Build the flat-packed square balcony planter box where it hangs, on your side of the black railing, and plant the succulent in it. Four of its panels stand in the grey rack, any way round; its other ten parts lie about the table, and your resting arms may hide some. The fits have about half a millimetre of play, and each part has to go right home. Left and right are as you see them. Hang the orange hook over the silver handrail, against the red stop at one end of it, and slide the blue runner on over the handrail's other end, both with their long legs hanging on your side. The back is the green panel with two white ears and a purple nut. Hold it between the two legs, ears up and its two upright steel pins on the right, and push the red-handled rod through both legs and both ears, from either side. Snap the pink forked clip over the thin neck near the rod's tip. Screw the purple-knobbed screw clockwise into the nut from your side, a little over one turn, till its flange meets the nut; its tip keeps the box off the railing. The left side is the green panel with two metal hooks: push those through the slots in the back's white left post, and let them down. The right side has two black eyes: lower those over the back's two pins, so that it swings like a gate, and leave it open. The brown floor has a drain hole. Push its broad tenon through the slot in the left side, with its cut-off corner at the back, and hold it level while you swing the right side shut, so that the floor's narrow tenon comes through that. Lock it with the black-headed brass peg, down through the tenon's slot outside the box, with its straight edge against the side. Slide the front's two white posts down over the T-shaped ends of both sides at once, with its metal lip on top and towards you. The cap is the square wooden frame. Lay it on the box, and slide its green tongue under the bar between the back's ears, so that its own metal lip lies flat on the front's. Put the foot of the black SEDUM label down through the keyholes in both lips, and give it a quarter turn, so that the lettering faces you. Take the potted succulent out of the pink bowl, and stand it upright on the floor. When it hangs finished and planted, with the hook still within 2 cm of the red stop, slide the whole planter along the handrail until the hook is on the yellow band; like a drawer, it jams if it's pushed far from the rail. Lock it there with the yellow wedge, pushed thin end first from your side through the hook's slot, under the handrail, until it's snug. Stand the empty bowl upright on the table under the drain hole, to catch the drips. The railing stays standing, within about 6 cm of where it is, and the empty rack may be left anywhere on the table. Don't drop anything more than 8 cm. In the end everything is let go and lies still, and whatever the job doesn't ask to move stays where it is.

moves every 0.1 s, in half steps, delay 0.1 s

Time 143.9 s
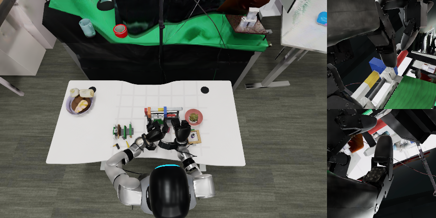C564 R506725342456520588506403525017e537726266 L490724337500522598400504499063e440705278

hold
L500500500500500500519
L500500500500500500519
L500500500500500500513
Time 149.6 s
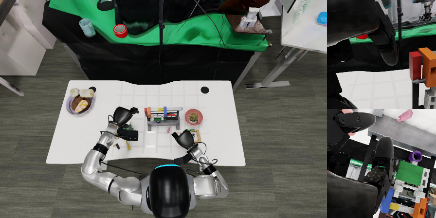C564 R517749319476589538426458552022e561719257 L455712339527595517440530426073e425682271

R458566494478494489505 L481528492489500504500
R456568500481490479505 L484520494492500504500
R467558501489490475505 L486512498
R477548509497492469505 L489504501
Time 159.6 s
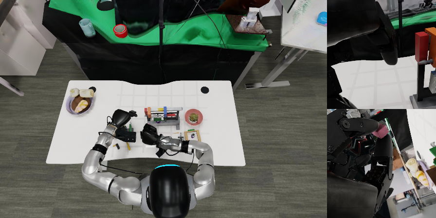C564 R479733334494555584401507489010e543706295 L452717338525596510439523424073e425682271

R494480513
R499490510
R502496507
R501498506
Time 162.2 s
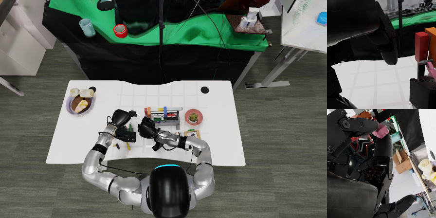C564 R477727341495553585400501493010e539703298 L452717338525596510439523424073e425682271

hold
hold
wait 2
R500500500504500501494
R502502501507500501494
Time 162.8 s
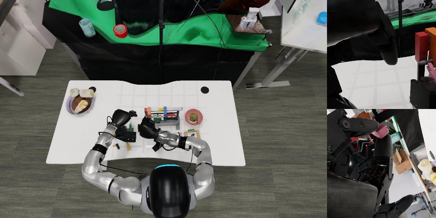C564 R477728340495553584400501493010e539703298 L452717338525596510439523424073e425682271

R500502503512500502494
R500500503513498500494
R501498506510498501494
R498496506
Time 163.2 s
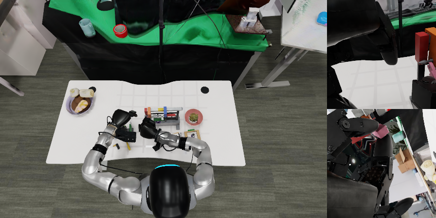C564 R477728341495549587400501494010e539704298 L452717338525596510439523424073e425682271

R498494509e495486509
R498492509e497484510
R498494509
R501496511
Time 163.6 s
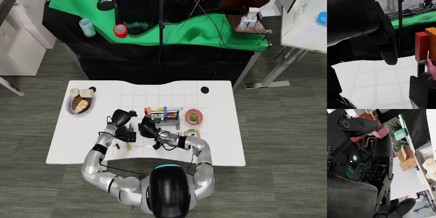C564 R477727343494547588400501492010e539702298 L452717338525596510439523424073e425682271

R501496508
R500498503
hold
hold
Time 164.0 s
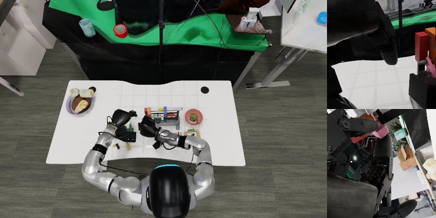C564 R477727343494547588400501492010e539702299 L452717338525596510439523424074e425682271

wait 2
R500500500498500499514
R500500500498500499512
R500500500500500500509
R500498500500500500505
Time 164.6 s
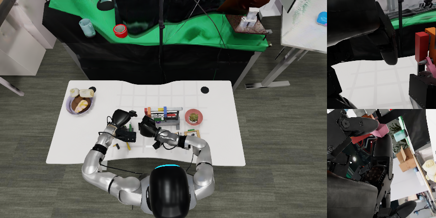C564 R477727343495548588400501493011e539702299 L452717338525596510439523424074e425682271

R500496500502500501505
R500498500500500500505
R500498500500500500505
R500498500500500500505
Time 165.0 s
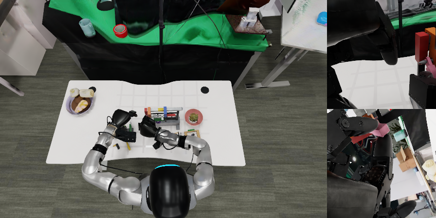C564 R477727343494548588400501493011e539702299 L452717338525596510439523424074e425682271

R500498500500500500505
R499500502500500500505
R499500502500500500505
R500500500500500500505
R500500500500500500505
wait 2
R499496492
R501492483
R504484464499498502505
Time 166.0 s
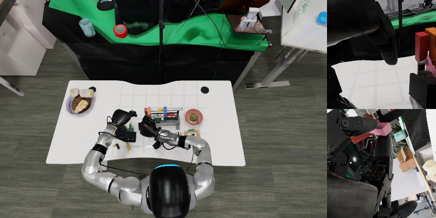C564 R477726343495548588400501493012e539701299 L452717338525596510439523424074e425682271

R509480455497496500505
R524482450487494500508
R536486447477492499508
R555496452466496500510
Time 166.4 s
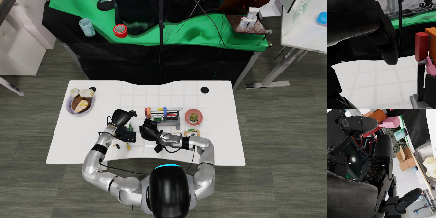C564 R481723337494551586400502492013e545700299 L452717338525596510439523424074e425682271

R564502455459500502509
R547506466467502501508
R549510476472506503508
R558516483472510503507
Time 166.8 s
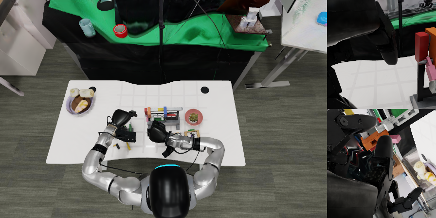C564 R491723331495566575400500493017e556696296 L452717338525596510439523424074e425682271

R566518490473514501507
R560518490477512499508
R565522494480514499507
R578528497480516496507
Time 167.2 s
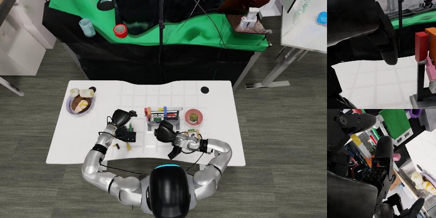C564 R502726329501576565400500502020e563694293 L452717338525596510439523424074e425682271

R551520495486510498506
R549520497488508498507
R558524499488508495507
R580530501486512491507
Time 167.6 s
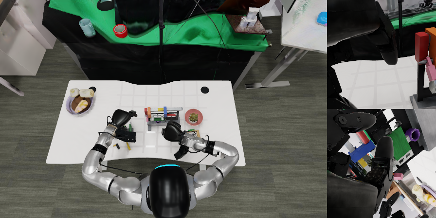C564 R513729329507580559400502509021e569692288 L452717338525596510439523424074e425682271

R555524499490508494506
R556528505490510499508
R562530510486512504508
R574534515486516504508
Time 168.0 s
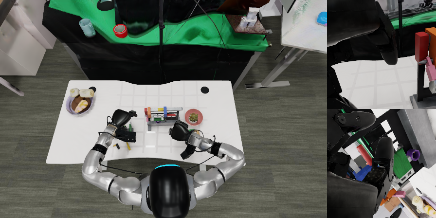C564 R523732329512583554401505513023e573689284 L452717338525596510439523424074e425682271

R561532514484524510508
R551534514483532514508
R545536512479538516507
R542534509479540516506
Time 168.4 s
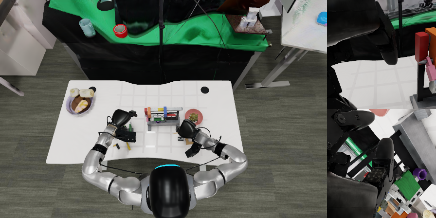C564 R532738331513588545404501526026e575688281 L452717338525596510439523424074e425682271

R537536502479540516506
R538538498477540515506e503524484
R538538492478538513505
R535532493480534512505
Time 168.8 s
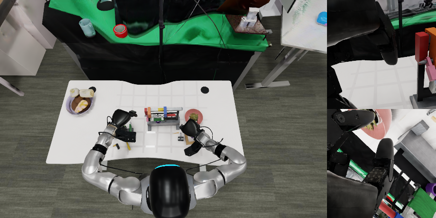C564 R537744330512595530412496547027e575691280 L452717338525596510439523424074e425682271

R531524494484528507505
R525522492485522506505
R523522491486518504505
R522520490489516504505
